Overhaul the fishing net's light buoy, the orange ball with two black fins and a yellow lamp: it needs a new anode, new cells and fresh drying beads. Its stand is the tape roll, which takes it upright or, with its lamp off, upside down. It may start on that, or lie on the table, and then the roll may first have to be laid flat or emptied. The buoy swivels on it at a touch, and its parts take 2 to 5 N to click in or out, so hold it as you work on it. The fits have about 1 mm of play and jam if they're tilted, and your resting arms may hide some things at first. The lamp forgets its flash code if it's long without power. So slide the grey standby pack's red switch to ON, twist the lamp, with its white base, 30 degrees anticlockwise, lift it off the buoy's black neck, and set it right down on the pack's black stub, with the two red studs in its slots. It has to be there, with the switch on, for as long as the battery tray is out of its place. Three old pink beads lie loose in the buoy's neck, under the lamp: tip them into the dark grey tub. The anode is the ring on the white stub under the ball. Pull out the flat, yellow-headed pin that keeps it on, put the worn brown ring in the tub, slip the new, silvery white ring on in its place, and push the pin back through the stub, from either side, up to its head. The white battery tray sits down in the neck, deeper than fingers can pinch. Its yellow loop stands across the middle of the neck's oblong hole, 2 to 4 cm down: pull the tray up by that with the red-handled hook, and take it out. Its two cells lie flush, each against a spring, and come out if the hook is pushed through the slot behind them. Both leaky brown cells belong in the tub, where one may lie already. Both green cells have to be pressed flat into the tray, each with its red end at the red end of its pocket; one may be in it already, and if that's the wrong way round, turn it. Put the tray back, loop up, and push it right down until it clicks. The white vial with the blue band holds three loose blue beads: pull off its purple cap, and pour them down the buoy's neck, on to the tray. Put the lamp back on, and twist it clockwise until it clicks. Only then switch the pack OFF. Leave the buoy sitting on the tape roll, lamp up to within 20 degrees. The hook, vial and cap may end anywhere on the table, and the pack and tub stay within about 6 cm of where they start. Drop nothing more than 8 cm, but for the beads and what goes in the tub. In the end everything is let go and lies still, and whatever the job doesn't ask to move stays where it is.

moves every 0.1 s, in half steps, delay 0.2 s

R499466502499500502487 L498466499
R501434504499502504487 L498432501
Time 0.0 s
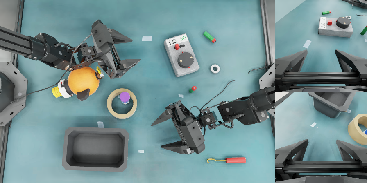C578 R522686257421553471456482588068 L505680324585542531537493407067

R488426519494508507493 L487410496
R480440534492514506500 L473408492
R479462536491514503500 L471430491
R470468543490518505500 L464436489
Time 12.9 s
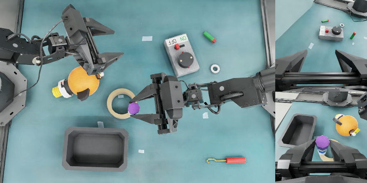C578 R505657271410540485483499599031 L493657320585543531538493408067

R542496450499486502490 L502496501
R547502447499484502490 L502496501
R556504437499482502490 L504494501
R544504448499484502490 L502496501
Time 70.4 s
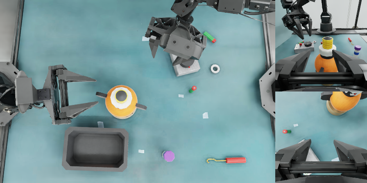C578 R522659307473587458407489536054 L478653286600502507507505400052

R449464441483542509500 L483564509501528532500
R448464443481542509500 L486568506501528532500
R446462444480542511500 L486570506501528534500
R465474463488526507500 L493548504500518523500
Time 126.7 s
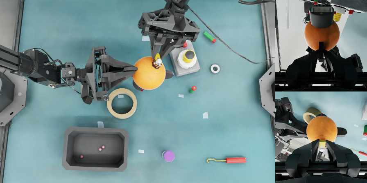C578 R519654311469580449591540508013 L504658301600502510490522597009

R491502529
R491502531 L502500494
R490502533 L500500492
R489502538 L501500490
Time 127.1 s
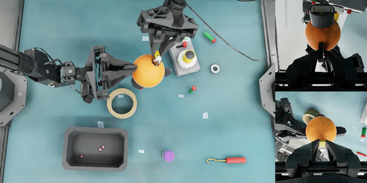C578 R518655313470580447591540509013 L503658302599502511489522597009

R490502541 L501500490
R490500541503506503490 L502498486
R490500541503506503490 L503498482502506499491
R491502539501506502490 L504498480502508499491
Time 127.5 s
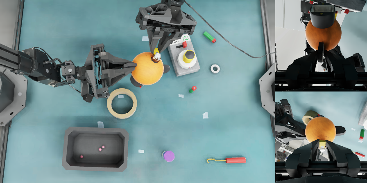C578 R518656317471580447591540510013 L503658303599502512488523597010

R492500533 L502500486
R493496525 L501504496
R494492519
R496492513 L500504500
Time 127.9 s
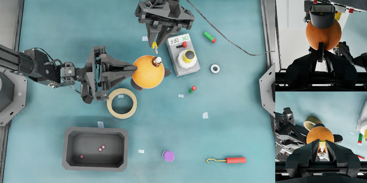C578 R517658321470580448591540508013 L503657301600501509491522597010

R497490512
R495488509
R496490507 L502504501
R498490508
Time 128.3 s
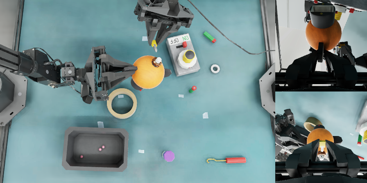C578 R517658322470580448591540508013 L503657301600501509491522597010

R498490508
R498490508
R498490508 L500504500
R498490508
R498490508
R498490508
R496490507
R498490506
R496490507
R498490508
R496488507
R498490508
R498490508
R498488508
R498492506
R496488507
R498492506
R498490506
R499492504
R498492506
R497502516503506497490 L478486489491502502491
R498510529506510493490 L455470476481504501491
R500518535507512490490 L436456469475506499491
R498512527506508493490 L453468476484504499491
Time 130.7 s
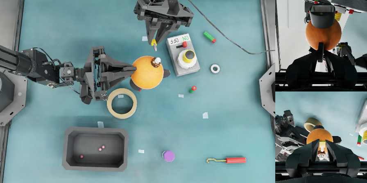C578 R516659323470581450592538507013 L501656300600502508491526596010

R497518518507512492490 L455482468484504499491
R495526511508516488490 L449494454479504502491
R496536505509518484490 L442494437475506501491
R496528499508512488490 L457496454483506501491
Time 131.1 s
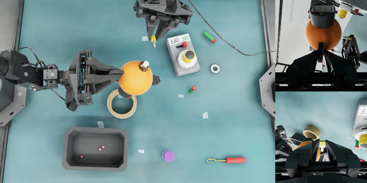C578 R517663328472585455595532502013 L492651294600502506494537593010

R498530493508510488490 L459500456483504501491
R499534496509512484490 L453502453479502502491
R500542494510514482490 L446502434475506501491
R500534494506512485490 L457502448481506501491
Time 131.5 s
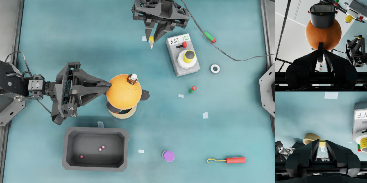C578 R516668328476589462597524495013 L485650285600503503496548588010

R499534496506512485490 L458504452481504501491
R501538498509514484490 L454504451479502502491
R501540498510516482490 L448504437475504501491
R499530496508512486490 L457504450481504501491
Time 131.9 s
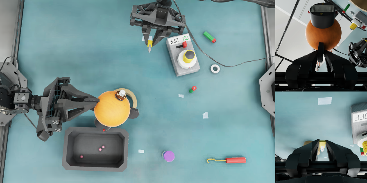C578 R516675328482593468598515488013 L477650274600503499499558581010

R499530498508510488490 L460506453481504501491
R496532499508512488490 L458510452480502503491
R494534500510512486490 L452514436479506502491
R494524500509510490490 L463512447483504501491
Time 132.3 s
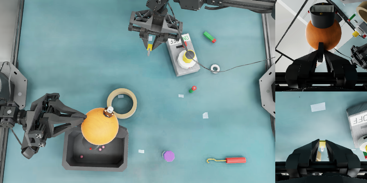C578 R517682328489596474598505479013 L469650263600502495502569572010

R494522498506506493490 L468510445484504499491
R494524500506504495490 L468510440479502500491
R494528500503504497490 L461510428477506500491
R496520501503504497490 L469510443481504501491
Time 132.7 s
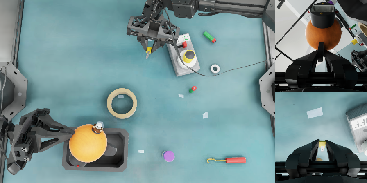C578 R516687328493597477597501476013 L463651254600502493503576565010

R496508501 L469512443481504501491
R496498501 L468512438477504501491
R494494498 L464512431475506501491
R494494498 L472516446468506501491
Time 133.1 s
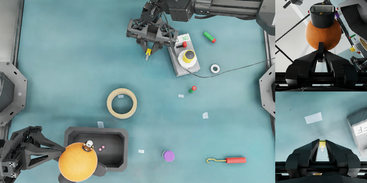C578 R516690328495597478597500475013 L457653244599502490504584554010

R494496498 L480520463462504501491
R496496499 L490520478458502502491
R496494499 L496518486457502504491
R496494499 L499518496457502504491
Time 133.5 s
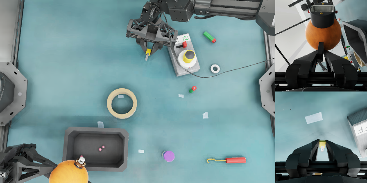C578 R516690328495597478597500475013 L453656236599500487504594533010

R496494499 L502518501457500504491
R496494499 L504520501457500506491
R496494499 L505522504458500508491
R499496498 L507520506458500508491
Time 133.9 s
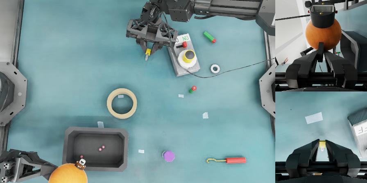C578 R516690328494597478597500475013 L453659236599500487500600505010

R496494499 L508518509457500510491
R498494499 L512516516459496513491
R496494499 L513514520461496513491
R498496499 L512512524462496516491
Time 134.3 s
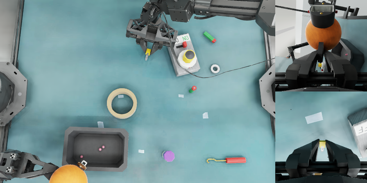C578 R516690328495597478597500475013 L454662236599504486493596474010

R498496499 L512506524461496518491
R498496499 L514506525459496519491
R498494499 L514506525459494519491
R498496499 L513506527459494517491
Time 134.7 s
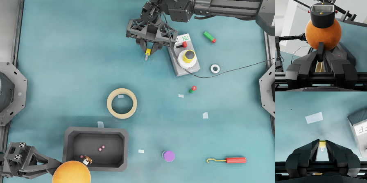C578 R516690328495597478597500475013 L456664238598511486484585450010

R496496499 L511506526460494515491
R498496499 L511508526461494513491
R498496499 L510510528459494511491
R498496499 L510510530458494508491
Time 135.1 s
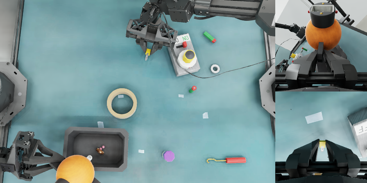C578 R516690328495598479597500475013 L457664241598516486479570431010

R498496501 L508510529458492506491
R498496501 L506510529463492506491
R500496500 L507510527467494505491
R500496500 L505510524476496503491
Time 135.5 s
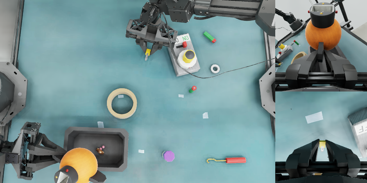C578 R516690328495598479597500475013 L458666244597517486479546414010

R500496500 L505510524478494504491
R500496500 L505510526476494505491
R498496501 L505510526478494504491
R500496500 L504510522489496503491
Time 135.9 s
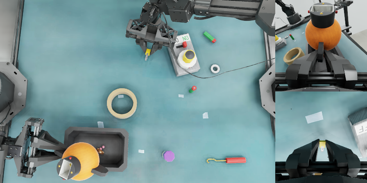C578 R516690328495598479597500475013 L459666247597517485481525405010

R500496500 L501508517
R500496500 L500508513
R500496500 L500508513
R500496500 L500506513
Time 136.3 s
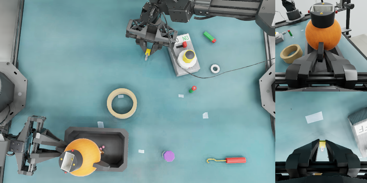C578 R516690328495598479597500474013 L459667248597517485482521404010

L500506513
L500506513
R498496501 L500506513
L500506513
R498496499 L500506513
R500496500 L499506510
L500502506
R499496502
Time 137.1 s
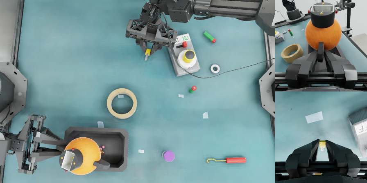C578 R516690328495598479597500474013 L459667249597518486482522404010

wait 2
R500504500
R500510500
R500510500
R502516501
R504520499
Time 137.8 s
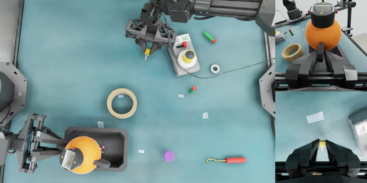C578 R515690328493598479597501474013 L459667249597518486482522404010

R504522499
R507526498
R509530497
R509532497
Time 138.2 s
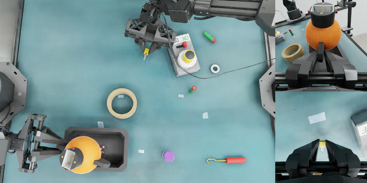C578 R515690329492598480596502474013 L459667249597518486482522404010

R509532497
R509532497
R512534495
R511528497
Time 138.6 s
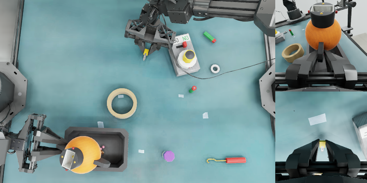C578 R514692329492598480596503474013 L459667249597518486482522404010

R510526495
R509522497
R509522497
R509520497
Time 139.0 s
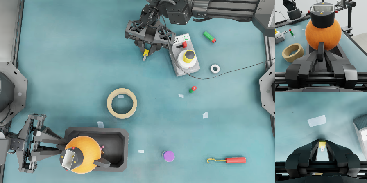C578 R515693328492598480596502474013 L459667249597518486482522404010

R509520497
R509520497
R510520495
R509516498
R500500500500500500490
R500500500
R502498501
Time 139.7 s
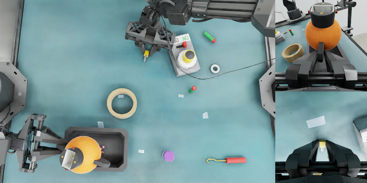C578 R515694328493598479597502474013 L459667249597518486482522404010

hold
R502494501
R503494503
R502492501
R499492502
R499492502
R499492504
R498492506501500502521
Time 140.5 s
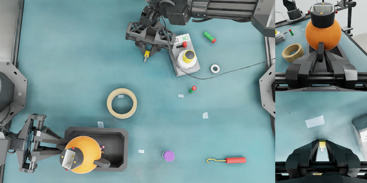C578 R515694328494598479597501474013 L459667249597518486482522404010

R499492504502500501521
R499492504502500501515
R497492503
R498492501
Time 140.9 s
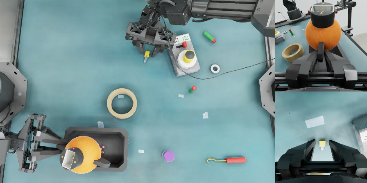C578 R516694328494598479597501475032 L459667249597518486482522404010

R497492503
R498492501
R497492503
R497492503
R497492503
R497492503
R498492501
R497492503
R497492503
R497492503
R497494503
R497492503
R497492503
R497492503
R496494501
R498492501
R498494501
R498496501
hold
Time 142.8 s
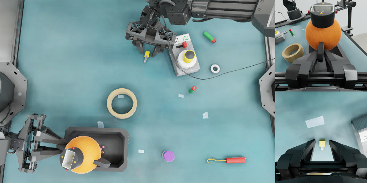C578 R516694328494598480597501475032 L459667249597518486482522404010

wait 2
R500468500499500502517 L501478502502500499491
R500440500499500502517 L503456505507502498491
R504420499505496506509 L511452514514502494491
R513416500508490509500 L518458524524502490491
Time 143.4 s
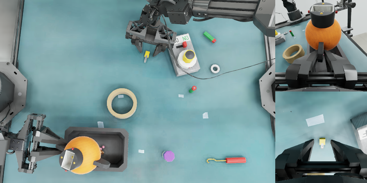C578 R515689328493598479597501475048 L460664249597517485481525405010

R513438498508490507500 L517474522521500492491
R524446490512486508500 L517476520522500490491
R533446487516480511500 L517476520527502487491
R531450488515480513500 L517476520526502489491
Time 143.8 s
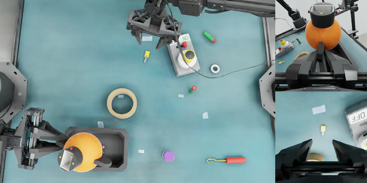C578 R517675329489598485598508479048 L462658252598513486482539410010

R541456487516478511500 L518476522528500490491
R555462485518476510500 L520476523531500488491
R546474486515480506500 L517484520524498490491
R555486485515480505500 L517486520523498492491
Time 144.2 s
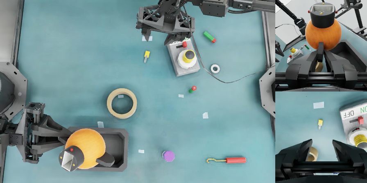C578 R524663327480598494598520495048 L466653257599508488486558420010

R568498481516476501500 L518486518528498491491
R568498481516476501500 L518488518525498493491
R573506480515476500500 L518492518525496493491
R577514479515476498500 L518492518524496495491
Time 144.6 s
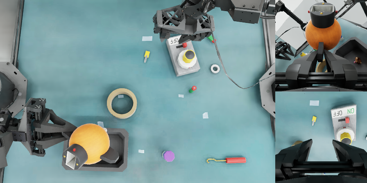C578 R533658325477597501597523508048 L468651260599505490489570429010

R583520479516476496500 L519492520527496493491
R559522484512482495500 L515494513518498497491
R559526484511480497500 L515494513520496496491
R570532483514476496500 L518494516524496495491
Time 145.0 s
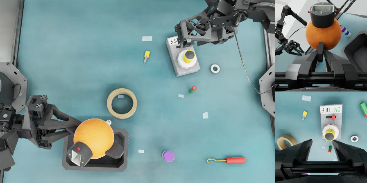C578 R546657321475596507594523524048 L471649263600503493494581442010

R572532482514476496500 L520496518526494495491
R570542481514474494500 L525496522528494496491
R573556480515470490500 L527496522532494497491
R556552485512476489500 L525496516526494497491
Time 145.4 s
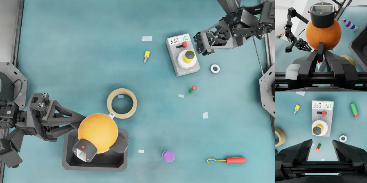C578 R557659319472595512590522537048 L473649267600502495497590456010

R550564488510476482500 L525498514526494497491
R547580489507474477500 L528498517530494496491
R539574489505476476500 L526494518524494497491
R534584489504478474500 L527494521526494497491
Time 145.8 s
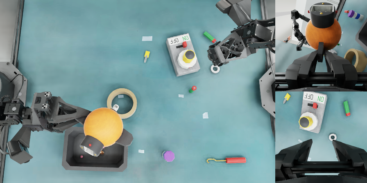C578 R565666316475596515585514551048 L476649270600501499498597475010

R534594491502476471500 L531496522532494497491
R528578491500482477500 L526496516523496499491
R523576494499488483500 L528496519525494499491
R518584495500492485500 L531496522534494499491
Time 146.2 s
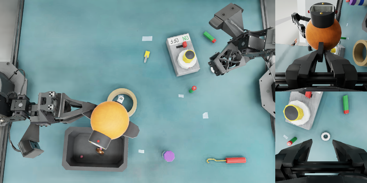C578 R569675315482597515579505561048 L479649275600500502500600493010

R516568496500494487500 L535496529540492497491
R516544494499498489500 L537496532540492497491
R516530494497498489500 L538494532540494499491
R516528494497498489500 L539492530540494499491
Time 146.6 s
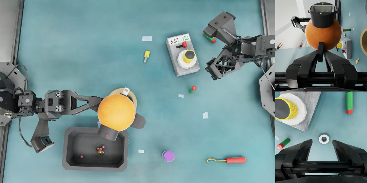C578 R569682316483597515577503563048 L483649279600500506499598518010

R516526494497498491500 L538496532542494500491
R516526494497498491500 L537498532542494500491
R516526496498500491500 L536500534542494500491
R516526494499500489500 L536498534540494499491
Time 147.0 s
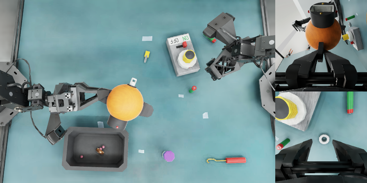C578 R569683315484598515577503563048 L488650285600499508497589545010

R516524496499498489500 L537500532539496501491
R516524494497498489500 L537500532541496502491
R516524494497498491500 L535504531543496502491
R516524494497498491500 L535508531541498504491
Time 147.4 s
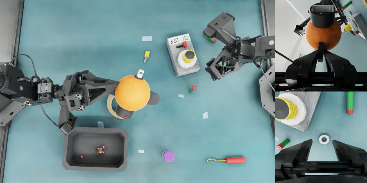C578 R569683315484597515578503563048 L493651290599499510494574567010

R516526496497498491500 L535508531541498504491
R516524496498498491500 L532512532541498504491
R516524496499500489500 L531514530538500505491
R516524496499500489500 L527510527532500503491
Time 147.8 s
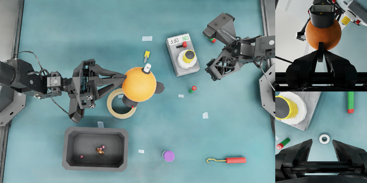C578 R569683315484598515577503564048 L498653295599500510491552585010

R516524496497500491500 L525506522527500502491
R516524494497498491500 L519502514516500501491
R514524496498498491500 L517502511513500500491
R514524496498498491500 L517500513515500500491
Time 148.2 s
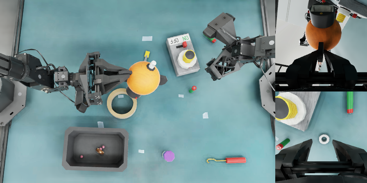C578 R569683315484598515577503563048 L500656298600501509491536593010

R516524496498498491500 L516502515516498501491
R516524496497500489500 L518502518516498501491
R516524496497500489500 L518504516517500499491
R516524496497500491500 L517500513511500499491
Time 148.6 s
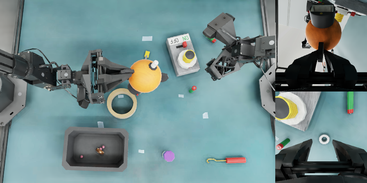C578 R569683315484598515577503563048 L502657299600502509491526596010

R514524496498500491500 L512494510
R514524496498498491500 L510492507
R514524496498498491500 L510492507
R514524496497498491500 L508492507
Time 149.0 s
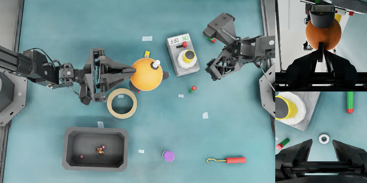C578 R569683315484598515578503563048 L503659300600503508491522597010

R514524496497498491500 L508492507
R516524496498498491500 L508492507
R516526496499500489500 L508492507
R516524496499500489500 L508492507
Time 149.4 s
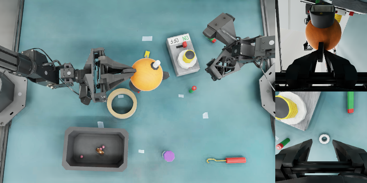C578 R569683315484598515577503563048 L503659300600503508491522597009

R516524496497498491500 L508492507
R514524496497498491500 L507494506
R514524496497498491500 L507494506
R514524496498500491500 L507494506
